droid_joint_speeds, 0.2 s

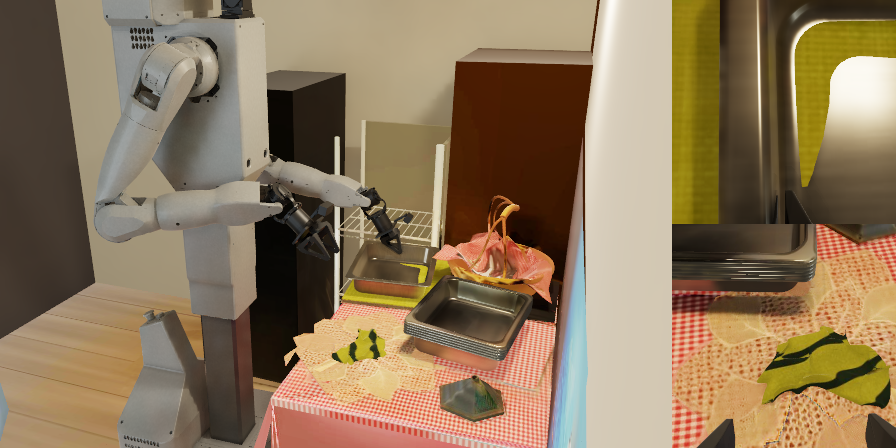R joints 28 -10 19 126 -23 -39 -39, 405 -142 240, 78 -11 -62, -15 -99 -1, 59. L joints -13 21 1 -91 24 45 0, 490 374 52, 54 -2 -84, 3 -100 5, 3. Torso joints -100. Base. Camera 890 -1651 900, -28 90 -34, 95 30 0

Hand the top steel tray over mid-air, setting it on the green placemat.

[0.00, 0.00, 0.00, 0.00, 0.00, 0.00, 0.00, 0.33, 0.01, 0.00, 0.01, -0.01, 0.02, -0.04, 0.06, 0.52, 0.000, 0.000, 0.000, 0.00]
